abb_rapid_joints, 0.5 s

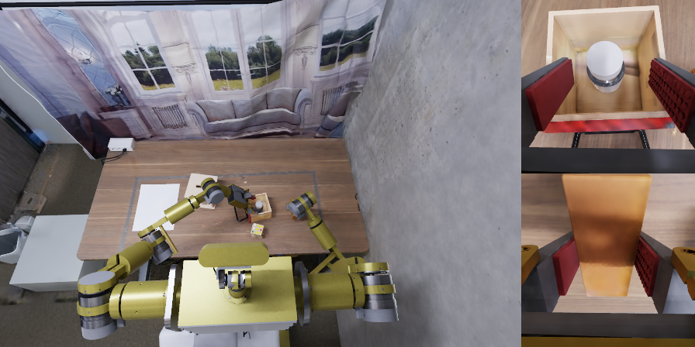R joints -79 96 -126 104 -8 -101 33, 498 -272 71, 31 4 -95, -3 100 3, 40. L joints -127 -101 150 -67 -40 62 25, 511 -60 109, 10 -57 -82, -99 -16 -1, 62. Camera -148 -44 1482, 52 -3 -85, -5 -100 1
T_ROB_R: MoveAbsJ [-79.1,96.4,-126.0,104.3,-7.7,-100.8,32.7], vmax, fine, tool0;
T_ROB_R: g_MoveTo 39.6;
T_ROB_L: MoveAbsJ [-126.9,-100.6,149.5,-67.4,-39.9,62.5,24.5], vmax, fine, tool0;
T_ROB_L: g_MoveTo 61.5;

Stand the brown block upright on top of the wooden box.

T_ROB_R: MoveAbsJ [-61.0,110.0,-114.0,90.2,6.2,-109.2,54.2], vmax, fine, tool0;
T_ROB_R: g_MoveTo 25.9;
T_ROB_L: MoveAbsJ [-100.3,-79.8,139.2,-99.7,-50.5,49.2,41.5], vmax, fine, tool0;
T_ROB_L: g_MoveTo 62.0;
